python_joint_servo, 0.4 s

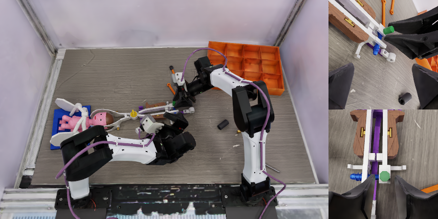R joints 18 124 90 -42 -59 -75, 379 -47 66, -15 86 -49, 98 18 0, 32. L joints -70 106 56 -2 -66 -103, 274 -31 92, 94 8 -33, 32 -57 76, 88. Camera -162 -9 962, 49 1 -87, -1 -100 -2
right.servo_j([0.310, 2.166, 1.566, -0.736, -1.033, -1.301])
right.gripper.move(0.032)
left.servo_j([-1.220, 1.855, 0.981, -0.036, -1.151, -1.799])
left.gripper.move(0.088)

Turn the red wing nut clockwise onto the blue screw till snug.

right.servo_j([0.246, 2.187, 1.720, -0.936, -0.893, -1.449])
right.gripper.move(0.033)
left.gripper.move(0.089)
